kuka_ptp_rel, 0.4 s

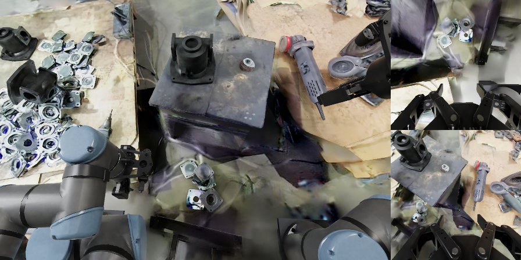R joints -58 -52 -121 -77 84 7, 351 -310 465, 34 9 -94, 39 -92 5, 88. L joints -86 -45 -152 -73 90 94, 185 220 220, 0 0 -100, -100 0 0, 88. Camera 72 -1 871, 40 4 -92, 4 -100 -2

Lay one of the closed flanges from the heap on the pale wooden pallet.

R: PTP_REL {A1 14.55, A2 2.24, A3 -8.66, A4 -0.82, A5 2.48, A6 -9.02}
